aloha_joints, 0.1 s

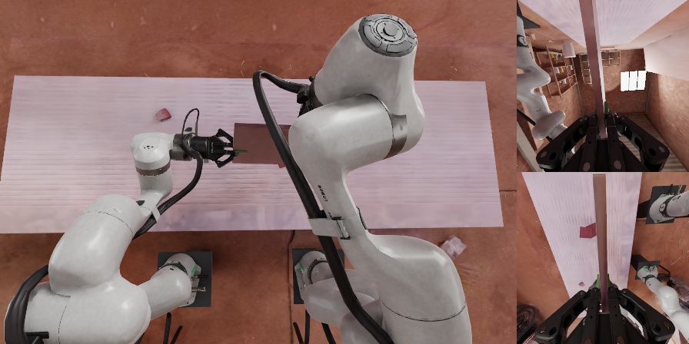R joints 12 -4 4 -83 5 78 110, 475 -134 547, -4 7 -100, -100 1 4, 13. L joints 23 3 -27 -134 -88 95 -39, 475 18 346, -2 -100 -6, 100 -2 4, 13. Camera 295 3 1132, 13 -5 -99, -1 -100 5
[0.408, 0.053, -0.464, -2.341, -1.540, 1.655, -0.686, 0.14, 0.216, -0.069, 0.076, -1.441, 0.091, 1.358, 1.922, 0.14]

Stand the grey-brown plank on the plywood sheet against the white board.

[0.394, 0.087, -0.481, -2.393, -1.643, 1.654, -0.630, 0.00, 0.234, -0.041, 0.099, -1.350, 0.027, 1.314, 1.944, 0.00]
